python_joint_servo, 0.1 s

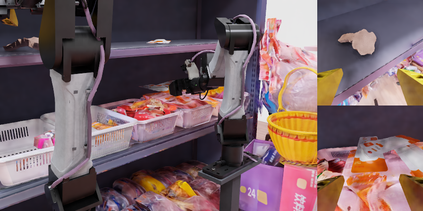R joints -37 86 36 30 -32 -10, 378 -425 166, 96 -6 -28, -6 -100 -1, 93. L joints -3 78 115 -77 23 18, 298 173 427, 68 -42 -60, -52 -85 1, 94. Camera -482 489 412, 71 -66 -25, -68 -73 0
right.servo_j([-0.645, 1.500, 0.632, 0.531, -0.562, -0.174])
right.gripper.move(0.093)
left.servo_j([-0.044, 1.367, 2.000, -1.342, 0.405, 0.313])
left.gripper.move(0.094)

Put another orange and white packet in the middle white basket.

right.servo_j([-0.646, 1.502, 0.629, 0.542, -0.585, -0.181])
right.gripper.move(0.094)
